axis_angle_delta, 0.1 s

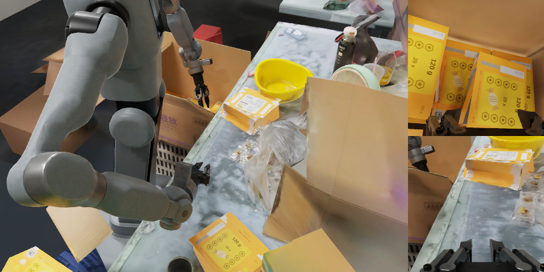R 234 -142 40, 23 88 -41, 97 -26 0, 22. L 187 477 -218, 27 -45 -85, -29 -88 38, 75. Camera 302 -940 909, -7 73 -68, 100 8 -1

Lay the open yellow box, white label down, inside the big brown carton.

right position: 0.0 0.0 0.0; gripper: 2.2
left position: -0.2 -1.4 5.9; rotation: 0.05 0.89 -0.45 1.1; gripper: 7.5
